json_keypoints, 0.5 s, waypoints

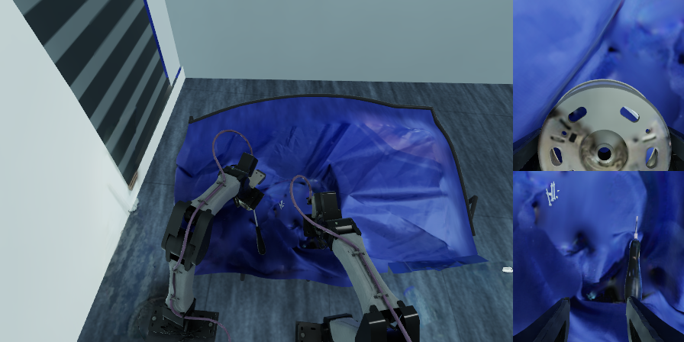R 317 -159 158, 47 6 -88, 15 -99 1, 37. L 432 75 91, 28 -15 -95, -51 -86 -2, 77. Camera -80 13 1011, 57 4 -82, 10 -100 2
{"right": {"points": [260.5, -166.4, 263.8, 312.7, -130.9, 157.7, 321.1, -187.7, 158.4]}, "left": {"points": [397.4, 92.9, 204.3, 407.0, 33.3, 89.8, 456.1, 116.7, 91.4]}}

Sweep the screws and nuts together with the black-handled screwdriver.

{"right": {"points": [250.2, -200.9, 286.6, 294.3, -160.9, 178.5, 306.6, -217.4, 178.1]}, "left": {"points": [406.7, 58.0, 190.8, 421.2, 11.7, 77.5, 455.8, 56.2, 77.7]}}
